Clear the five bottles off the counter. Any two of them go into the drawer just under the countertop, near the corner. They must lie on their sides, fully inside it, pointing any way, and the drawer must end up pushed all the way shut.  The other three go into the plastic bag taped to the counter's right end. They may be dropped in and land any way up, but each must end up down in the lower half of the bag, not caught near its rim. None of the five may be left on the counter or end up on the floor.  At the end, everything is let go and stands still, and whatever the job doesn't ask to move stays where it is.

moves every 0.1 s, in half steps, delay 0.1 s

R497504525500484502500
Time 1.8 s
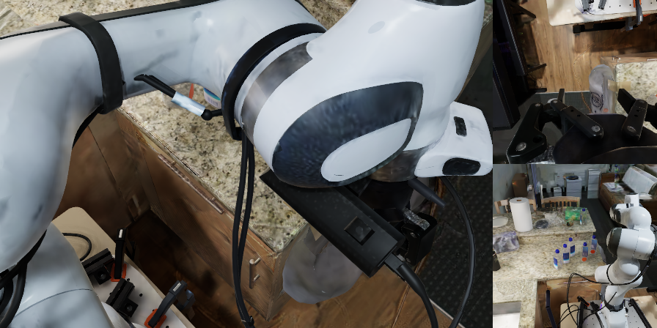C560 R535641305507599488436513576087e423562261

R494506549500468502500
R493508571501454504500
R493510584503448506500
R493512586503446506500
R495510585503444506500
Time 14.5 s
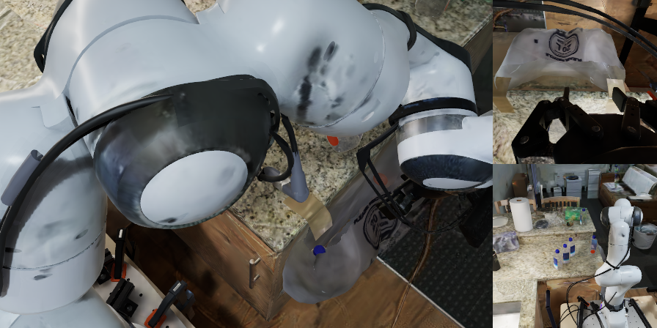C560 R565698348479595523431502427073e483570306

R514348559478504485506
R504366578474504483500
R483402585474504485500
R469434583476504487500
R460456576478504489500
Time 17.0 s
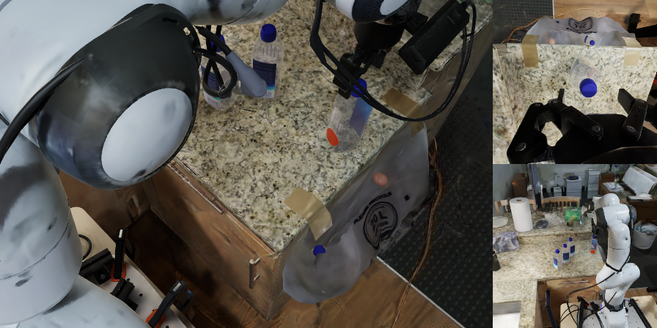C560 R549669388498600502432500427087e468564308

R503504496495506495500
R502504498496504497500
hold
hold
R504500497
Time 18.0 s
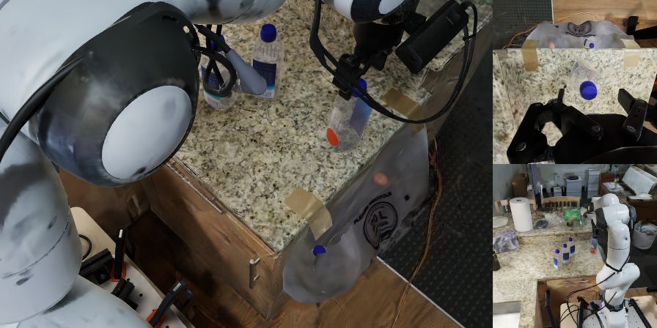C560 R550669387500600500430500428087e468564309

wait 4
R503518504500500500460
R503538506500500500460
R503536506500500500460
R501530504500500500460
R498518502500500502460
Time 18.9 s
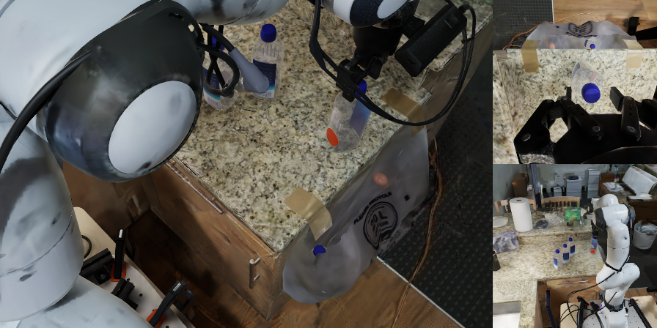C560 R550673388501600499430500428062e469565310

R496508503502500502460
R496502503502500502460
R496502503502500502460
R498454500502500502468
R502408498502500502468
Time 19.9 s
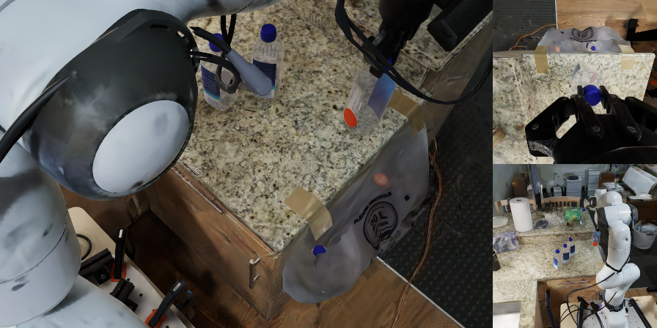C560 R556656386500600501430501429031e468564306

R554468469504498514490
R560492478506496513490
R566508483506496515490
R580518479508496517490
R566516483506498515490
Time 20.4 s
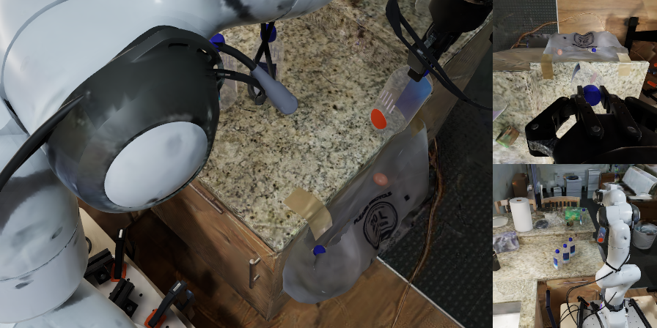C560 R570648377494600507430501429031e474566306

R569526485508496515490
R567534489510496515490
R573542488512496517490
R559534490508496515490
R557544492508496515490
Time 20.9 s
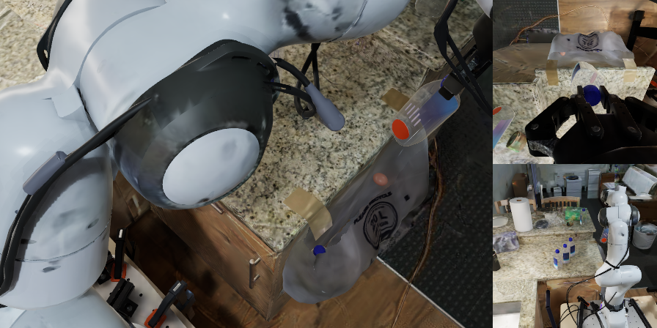C560 R583654373487598513429501429031e484572310

R554554499510496515490
R557564501512496515490
R545552502510496513490
R537562505510496513490
R528568510510496511490
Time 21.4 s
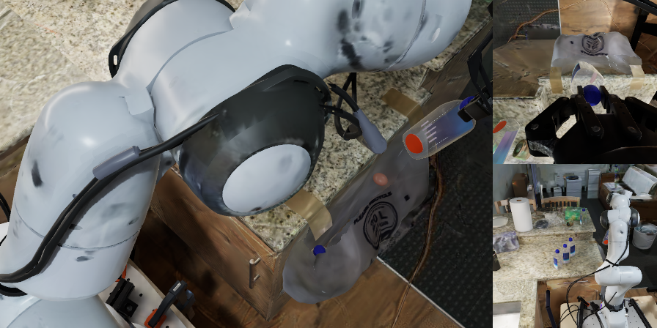C560 R592665370482597518429500430031e495581313

R524578515510494511490
R518562514509496509490
R513568519507496507490
R505574524507498505490
R500582528506498503490
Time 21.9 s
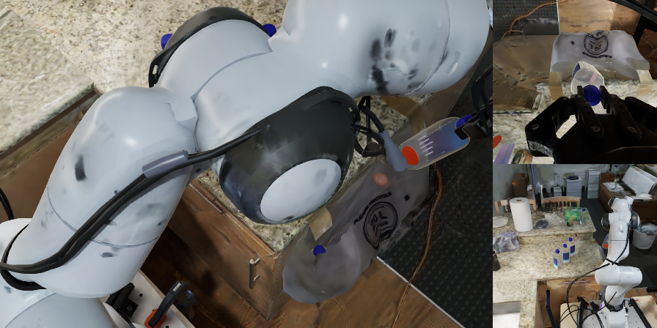C560 R595678371477595521430498429031e501588314

R497566525506498503490
R491572523506498503490
R483574522506498501490
R479580523506498501490
R479566521
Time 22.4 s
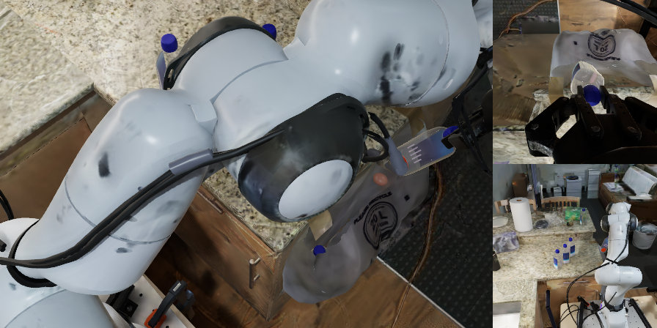C560 R594692375476595522430499429031e504593317

R478560519
R482552517
R482546517
R484540514
R485534512
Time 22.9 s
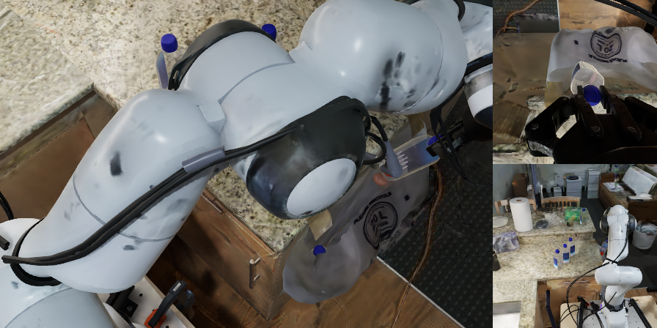C560 R592703377476595522430499429031e505595319

R487528512
R487524510
R489522510
R489522510
R489522510
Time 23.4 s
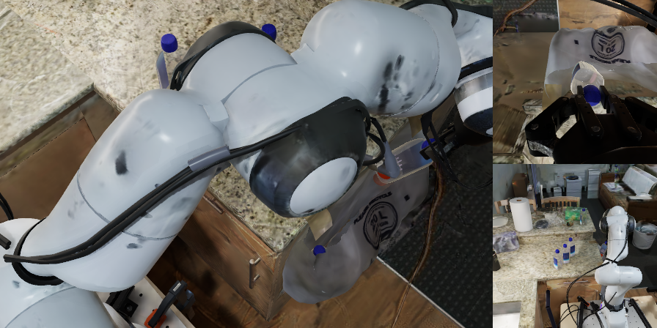C560 R590708378476595522430499429031e505597319

R489518510
R491514507
R493508507
R493504507
R493504505
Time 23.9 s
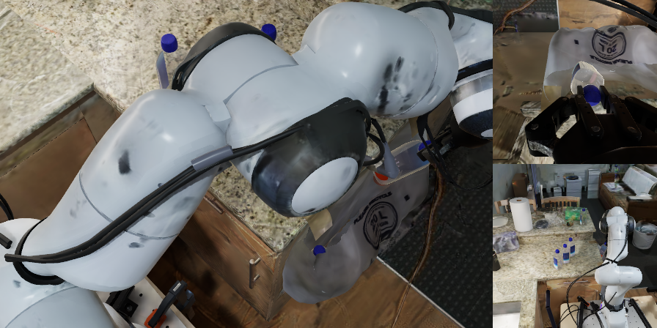C560 R590710379476595522430499429031e505598320

R495504505
R496502503
hold
hold
hold
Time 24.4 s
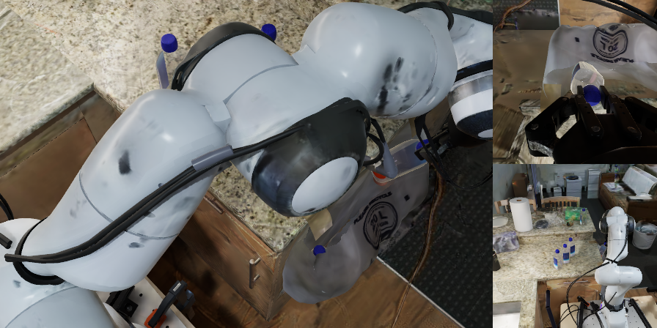C560 R589710380476594523431500428031e505598320

hold
R500498498500500500540
R500498498500500500540
R505452491500500500540
R510408483498500498540
R486370488496500497540
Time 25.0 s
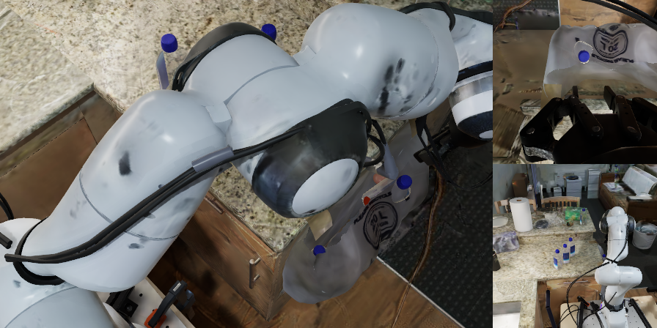C560 R590709379476594524430501428052e505596319

R459346493491500495531
R414358505485500494523
R379378516481502492514
R354400523477502491506
R348414524476502489500
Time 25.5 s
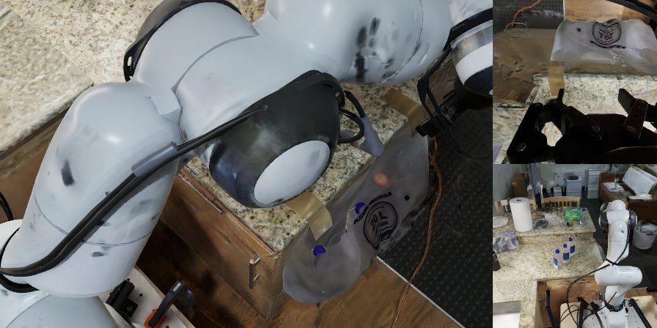C560 R583685384480596522432503427088e495583316

R367428518478504487500
R388438507482506486500
R407446500484506488500
R438462488489506489500
R443466494489506489500
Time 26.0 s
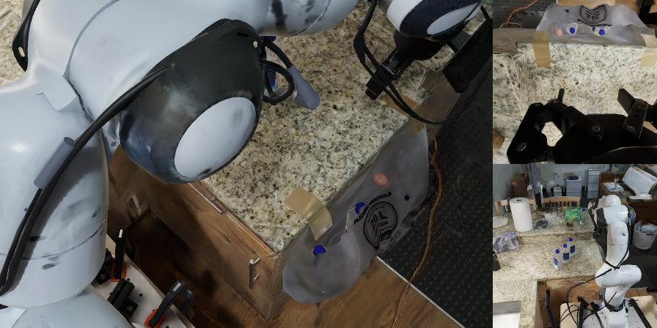C560 R560673392486598513433500426088e479571314

R440466502489508489500
R429464511487508490500
R441468512489506489500
R436472517490506489500
R434474519490506489500
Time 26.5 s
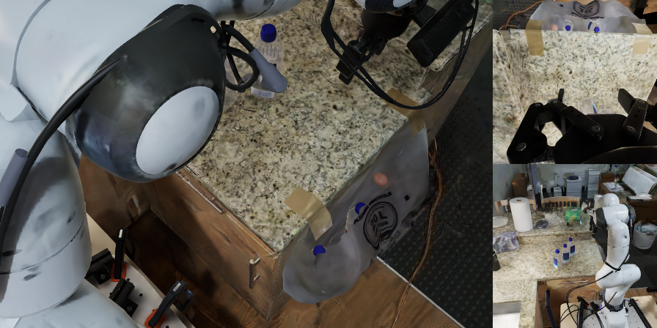C560 R548667396490599508432499426088e472567311

R427476524490506489500
R444480518493506491500
R443484524493506491500
R441490526493506491500
R436492533490506489500
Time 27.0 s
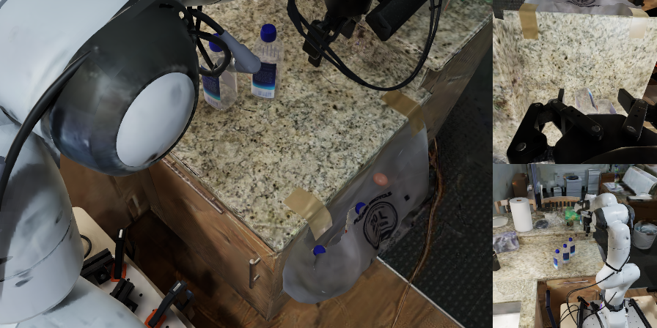C560 R536664403493600505433499426088e467565310

R449494525493506491500
R448498531493506491500
R448502533495506491500
R446506537495506491500
R458508532495506491500
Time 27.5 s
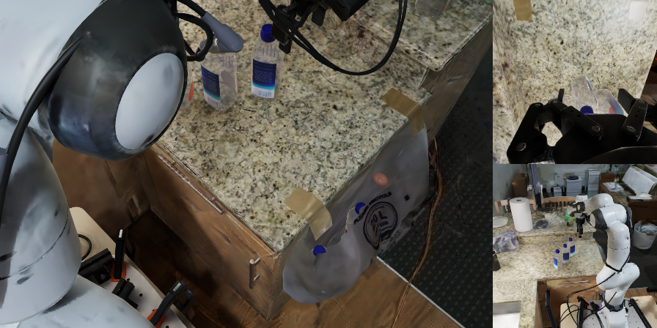C560 R523665410495600503433499426088e464565312

R466512531495506493500
R475516527495506493500
R483516526495508493500
R487516526495508493500
R493512523495506493500
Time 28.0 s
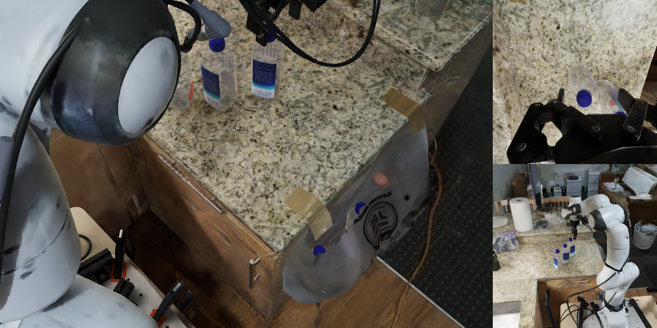C560 R514667416497600501433499426088e462565313

R497508523497506492500
R501506520497506492500
R503504520497506492500
R503504520497506492500
R503504522497506492500
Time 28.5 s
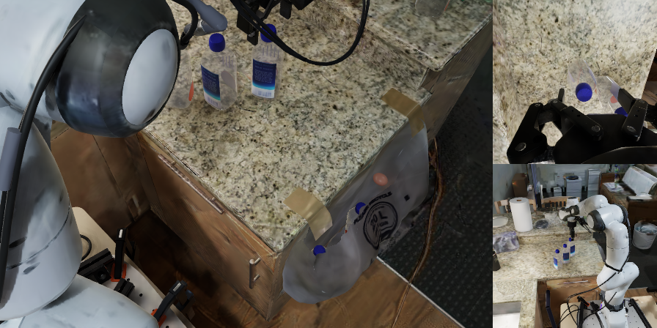C560 R510669418497600501432499426088e462566315

R506504517497506494500
R510502515497506494500
R513500510497506494500
R515498510497506494500
R515498510497506494500
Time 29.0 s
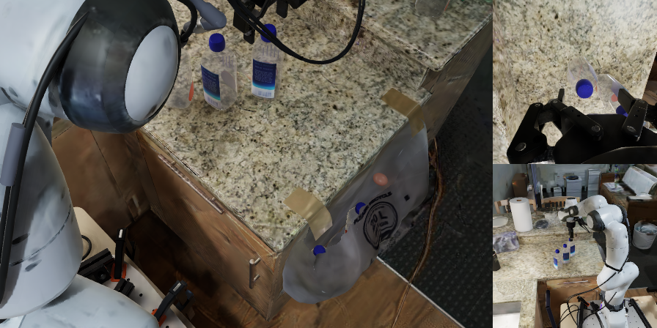C560 R509670420497600501432499426088e462566316

R513498508497506494500
R511500507497504494500
R508500503
R504500501
hold
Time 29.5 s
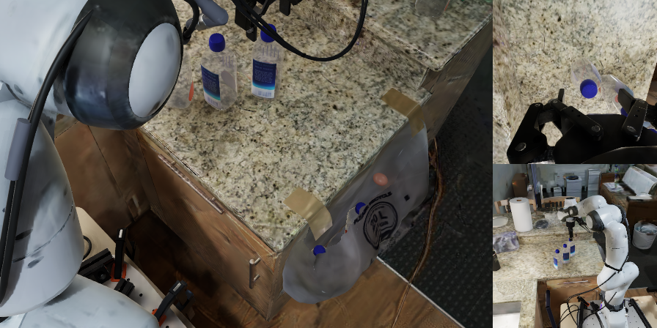C560 R510669421500600501431500428088e462567317

R501498496
R501498494
R499498494
R497498494
R497498496
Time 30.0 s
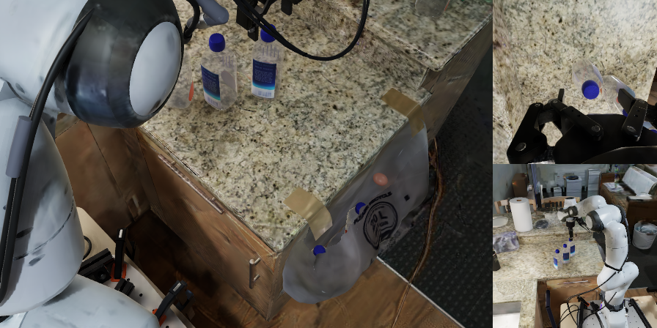C560 R511669421501600500430501428088e462567317

R497498496
hold
hold
hold
R500518500500500500460
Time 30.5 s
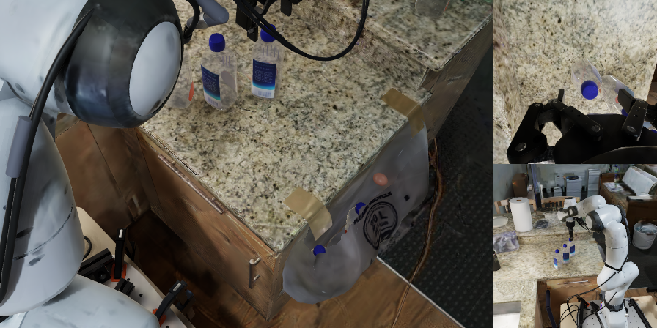C560 R511669421500600500430500428088e462567317

R501538504500500500460
R501538504500500500460
R501534504500500500460
R501522506502500500460
R501512508504500499460
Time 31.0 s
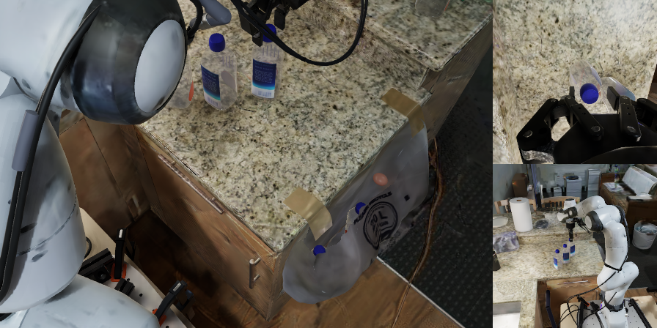C560 R511673420500600498430498428057e463568319

R501508510504500499460
R501508510504500499460
R506462503504502499468
R512416496504504501468
R529406474505512505468
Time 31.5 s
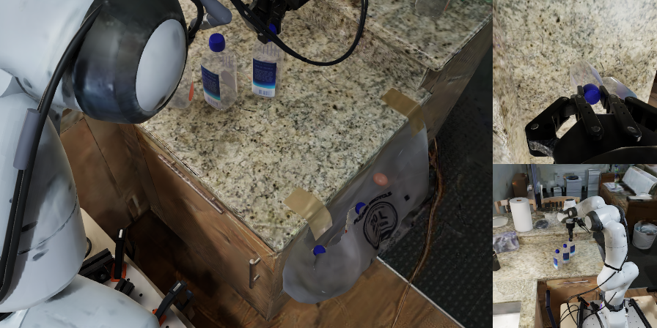C560 R511672421500600499430499428031e463568318

R544406450503522510490
R553422430504528514490
R539450442502522512490
R538468440502522514490
R536480439502524516490
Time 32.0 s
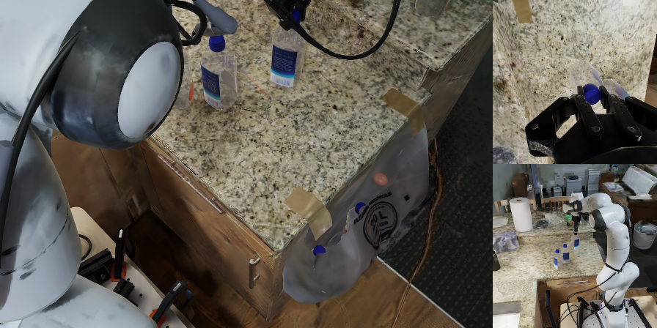C560 R521659416499600502423500436031e463565313

R541484430502526518490
R532486439502522514490
R534486437504522514490
R534486435504522516490
R539488428504524516490
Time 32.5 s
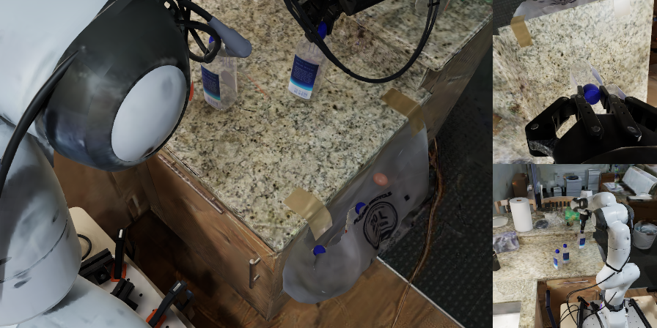C560 R532658406493600504415497448031e466564310

R530488439504518514490
R532492439504518514490
R534494439506518515490
R541496432506518515490
R531496443506514513490
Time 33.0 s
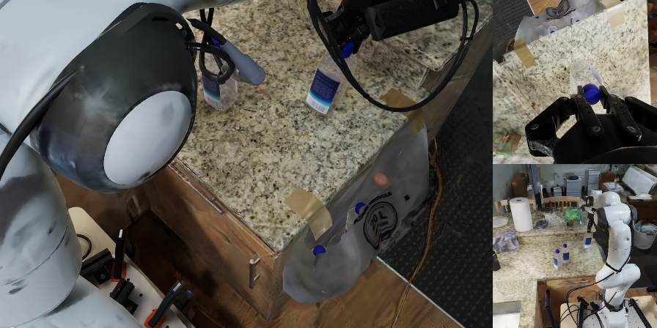C560 R543658395489599507408493460031e468564307

R535500443506514513490
R537502443506514513490
R544506440506516515490
R534506451506512513490
R540510450506512513490
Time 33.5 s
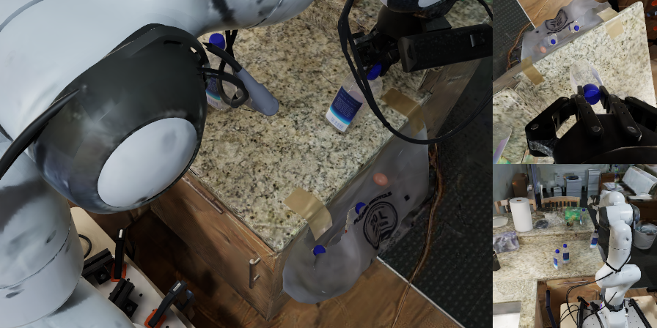C560 R552658385486599510405490470031e470564305

R544512452506512513490
R553512446506514513490
R543508458506510513490
R549508457506512513490
R553508459506512513490
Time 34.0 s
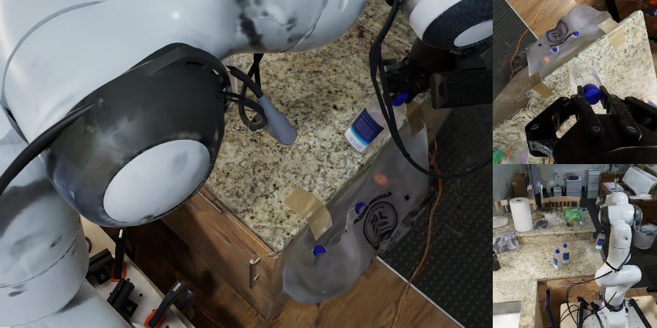C560 R562661374483598514403486480031e474565304

R560510454506514513490
R550506463506510511490
R552516463506514511490
R552524465506518513490
R557532460506522515490
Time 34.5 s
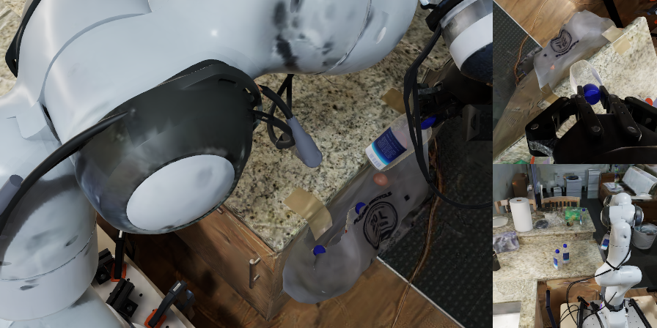C560 R572664365481597517402482490031e480567304

R544526470504518514490
R535542477502524514490
R527556488500530514490
R520558495500530514490
R513572506500534512490
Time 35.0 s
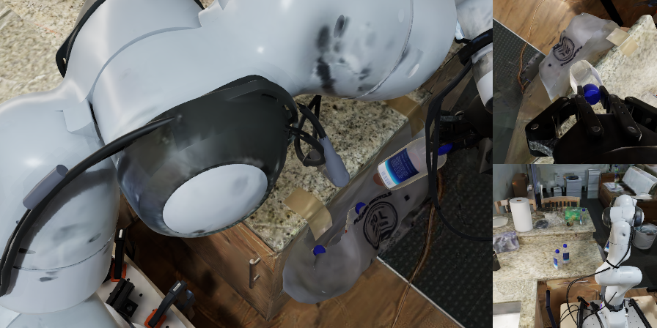C560 R579672357477595520403476503031e487571305

R508580513497536510490
R500584518497538510490
R489588524495538511490
R482590529495536511490
R476586531495536509490
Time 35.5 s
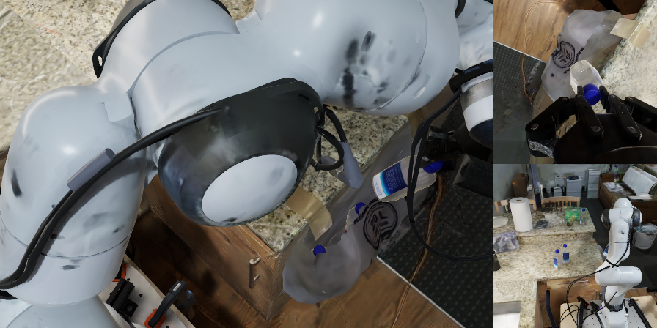C560 R580687357475595521407471524031e492576309

R480566529497528506490
R481556525499526506490
R483546522499524506490
R485540520501522506490
R486536518501520504490
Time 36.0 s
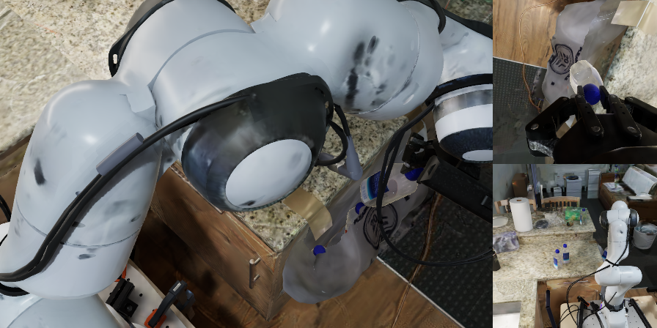C560 R577702361475594521414468541031e494581314

R488530516501516504490
R490524513501514504490
R490520513501512504490
R492518513503512504490
R492518515502512502490
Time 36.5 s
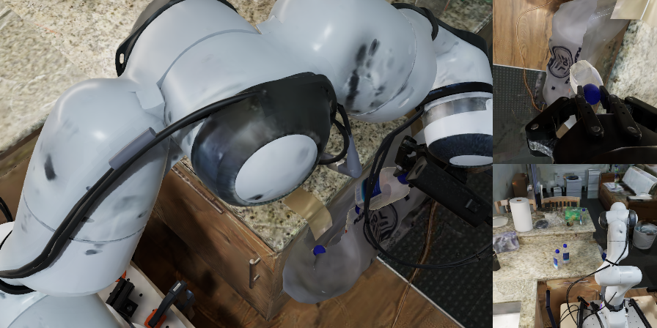C560 R575707362475594521418468547031e495583316

R492518513502512502490
R492514513502510502490
R491508511502508502490
R493502509502506502490
R495500509504506501490
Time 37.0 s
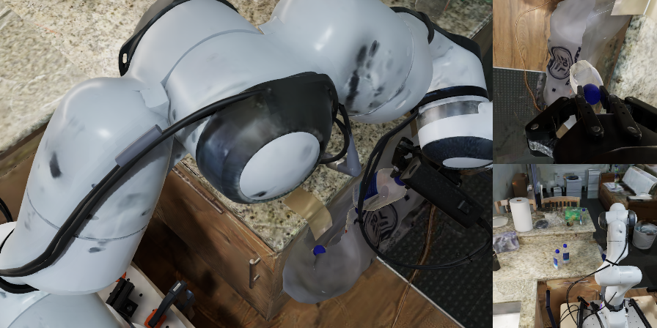C560 R575710363475595521420468550031e495584316

R495498509504506501490
R495498509504506501490
R495498507
R496498503
R496498501
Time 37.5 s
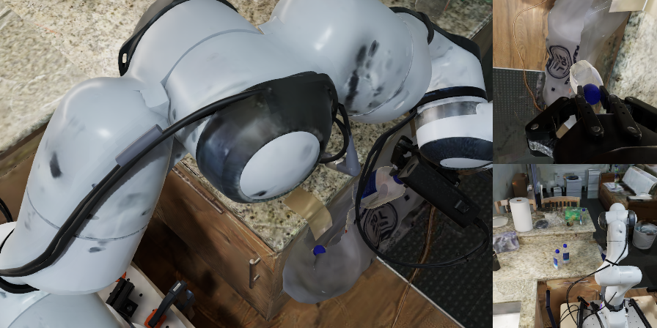C560 R575711364476594523421467552031e495584317

R498496498
R500496498
R500494498
R500494500
R498494500
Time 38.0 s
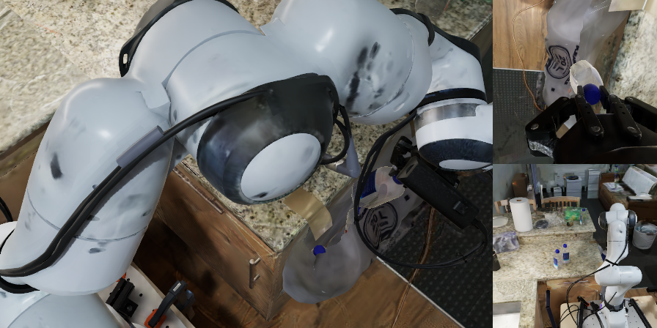C560 R575711364475594524422466552031e496584316

R498496500
hold
hold
hold
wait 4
R500500500498498500524
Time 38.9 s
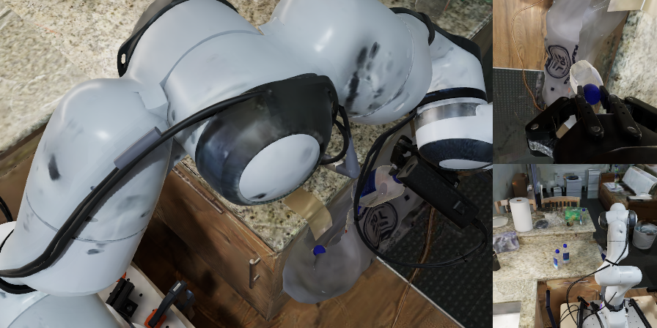C560 R574710364475594524422466552031e495583316

R500498500498498500524
R500452488498496498524
R503406477497494496517
R475400475493488493508
R442410475490486489500
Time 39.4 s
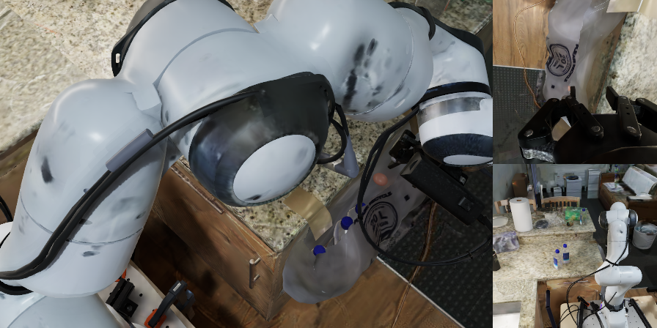C560 R575705364477594523420468550055e493581314

R411434480488482487500
R417466485490486489500
R414488489490486485500
R414502489490486483500
R406506488487484481500
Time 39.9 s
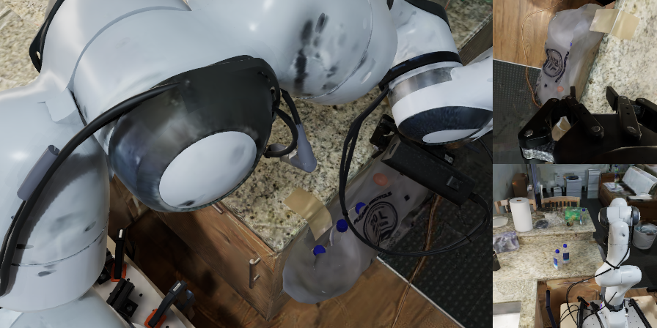C560 R563694362481597517413476543055e482570309

R422504490490488485500
R418500493490488483500
R418496493492486483500
R410496494491484481500
R423496496494486485500
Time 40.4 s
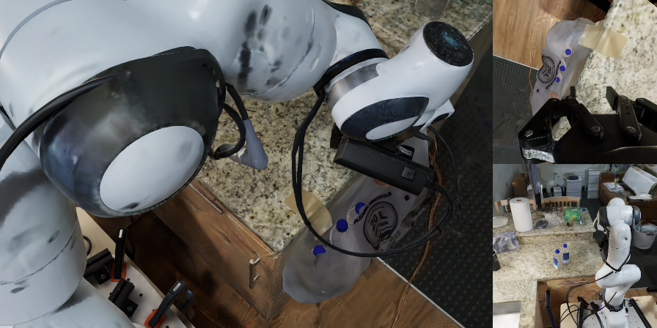C560 R550696362488599510408486536055e473565305

R421494498494486483500
R419496499494486483500
R411496500491484481500
R425496500494488485500
R423494500494486485500
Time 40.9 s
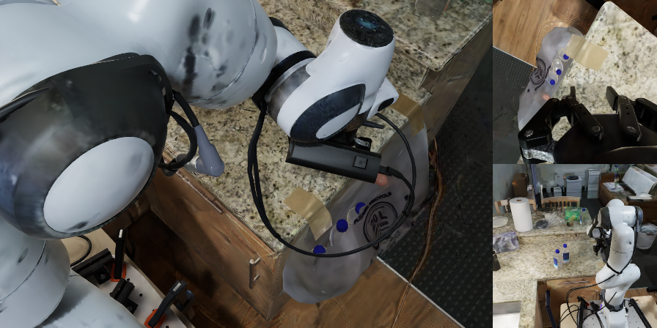C560 R532697363498600502403498525055e464560298

R423494500494486483500
R415494501493484481500
R428494502496488484500
R424494504496486484500
R424494502496486484500
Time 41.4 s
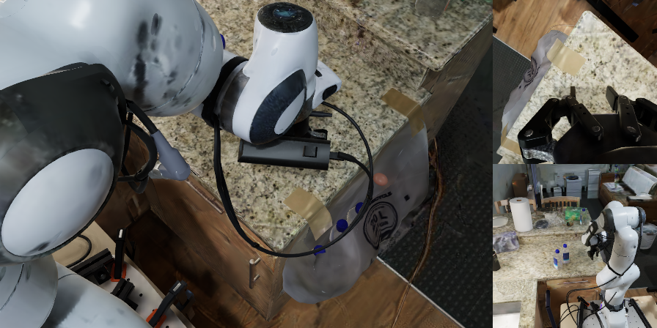C560 R517697363508600497401508515055e457558293

R416494503494484483500
R430494505496488486500
R428492506496486484500
R426492506496486484500
R418494507494484483500
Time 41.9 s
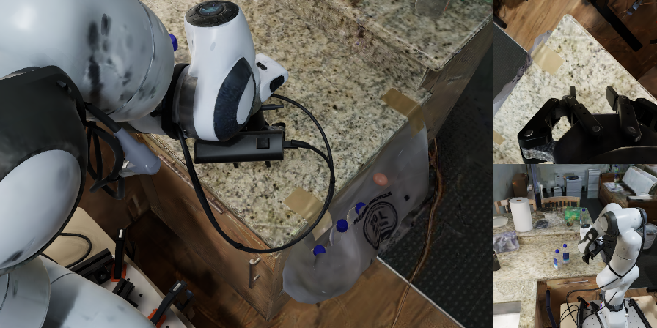C560 R502698364517598494402517504055e452557288

R430494505494488485500
R428492504494486485500
R428492502492486483500
R422492502489484479500
R436492502492486483500
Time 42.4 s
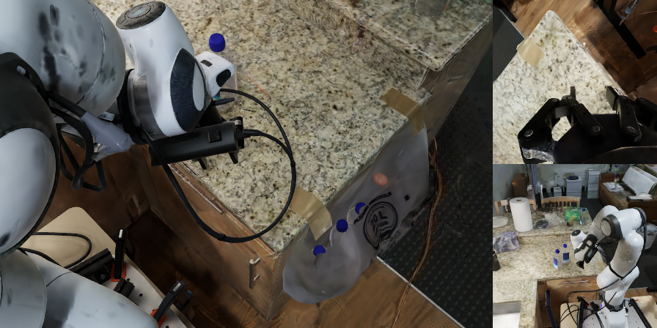C560 R487699365527596493404526492055e447556286

R432494507491486481500
R431496509491484479500
R423498510489480475500
R437498512491484479500
R434506519491482477500
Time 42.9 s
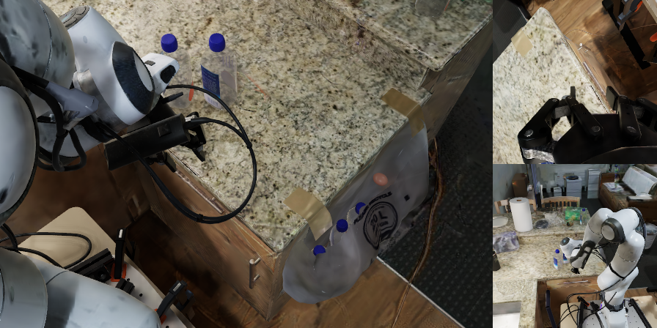C560 R472699365538592492409536479055e443557287

R433514525491480475500
R433520529491480475500
R428534538488476471500
R427546546487472465500
R447540541490480473500
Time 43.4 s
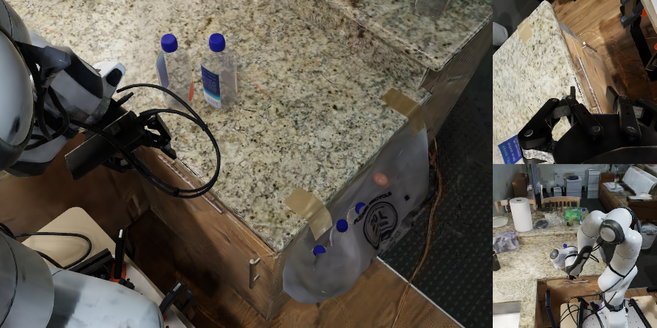C560 R460702366554584495421549464055e441558293

R454556547494480471500
R464566551496478466500
R471580552505478459500
R468594549510480456500
R471580540510488468500
